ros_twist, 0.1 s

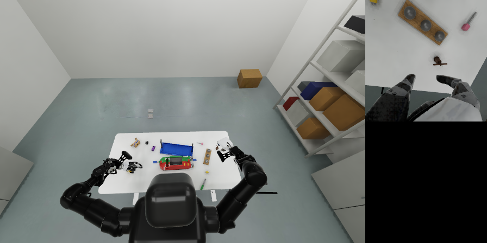R 465 -368 179, 18 5 -98, 94 29 19, 31, tips 0 123 194, 0 173 211, -15 121 160, -37 126 155, -59 132 151. L 365 245 78, -5 -92 -39, 63 28 -73, 29, tips 6 104 200, 7 168 213, 18 115 159, 40 119 155, 62 123 151. Camera -51 -45 1141, 63 -3 -77, -3 -100 2

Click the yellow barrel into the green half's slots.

right_twist: {linear: {x: 0.019, y: -0.101, z: 0.022}, angular: {x: 0.00, y: -0.11, z: 0.02}}
right_gripper: {position: 0.037}
right_thumb: {thumb_x: 0.000, thumb_y: 0.000, thumb_z: 0.000}
right_index: {index_x: 0.000, index_y: 0.000, index_z: 0.000}
right_middle: {middle_x: 0.000, middle_y: 0.000, middle_z: 0.000}
right_ring: {ring_x: 0.000, ring_y: 0.000, ring_z: 0.000}
right_little: {little_x: 0.000, little_y: 0.000, little_z: 0.000}
left_twist: {linear: {x: 0.002, y: 0.073, z: 0.012}, angular: {x: 0.86, y: -0.44, z: -1.01}}
left_gripper: {position: 0.034}
left_thumb: {thumb_x: 0.000, thumb_y: 0.000, thumb_z: 0.000}
left_index: {index_x: -0.001, index_y: 0.009, index_z: 0.000}
left_middle: {middle_x: 0.000, middle_y: 0.000, middle_z: 0.000}
left_ring: {ring_x: 0.000, ring_y: 0.000, ring_z: 0.000}
left_little: {little_x: 0.000, little_y: 0.000, little_z: 0.000}
